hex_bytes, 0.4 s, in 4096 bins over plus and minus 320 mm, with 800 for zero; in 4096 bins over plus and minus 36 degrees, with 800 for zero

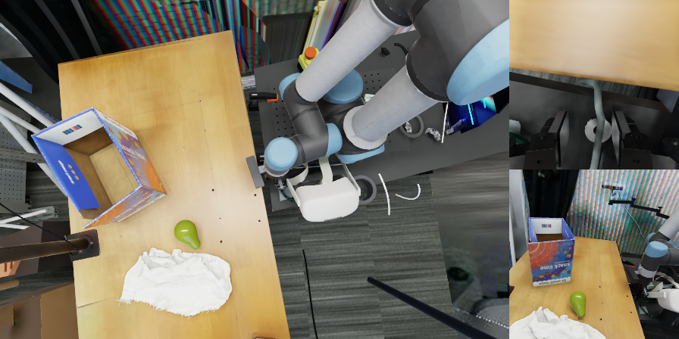R 62 958 156, 0 100 0, -32 0 95, 31. Camera 899, 0 98 17, 100 0 0

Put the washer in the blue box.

80E80380B8007F7658A0D
